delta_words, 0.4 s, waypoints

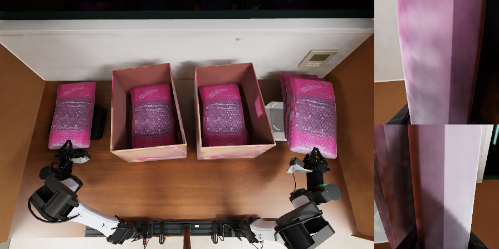R 528 874 188, 15 2 99, 3 -100 2, 31. L -563 1003 252, -6 16 99, 1 99 -16, 33. Camera 1064, 0 94 33, 100 0 0

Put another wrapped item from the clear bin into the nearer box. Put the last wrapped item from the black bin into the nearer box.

R right 3 up 6 away 5 tipaway 1 tipright 1 close 31 L left 3 up 3 away 6 ccw 1 close 33
